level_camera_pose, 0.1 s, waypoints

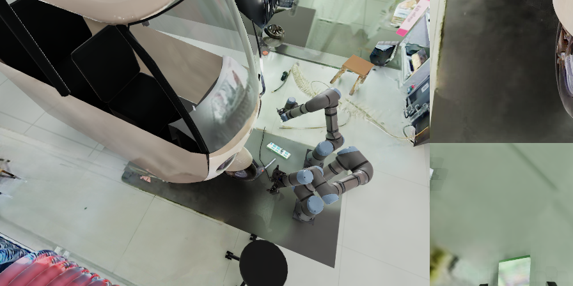R 722 1895 1382, 0 100 1, -39 -1 92, 40. L 352 1371 480, -44 88 17, 35 -1 94, 87. Camera 1934, 0 87 50, 100 0 0
R681974596500600501461499592040 L588843370456588517535499594087

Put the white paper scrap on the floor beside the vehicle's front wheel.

R681979595500600500463500593040
